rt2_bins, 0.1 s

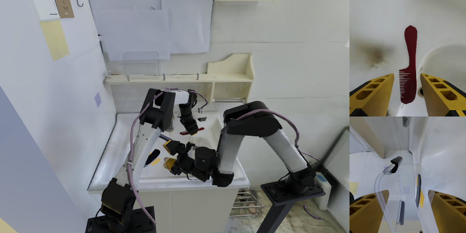R 220 131 76, 75 66 -1, -1 -1 -100, 74. L 430 -36 11, 13 -25 -96, -97 -22 -8, 50. Camera -280 197 577, 82 -17 -54, -20 -98 0

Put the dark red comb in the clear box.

0 128 128 128 128 128 128 73 128 128 129 128 128 128 120
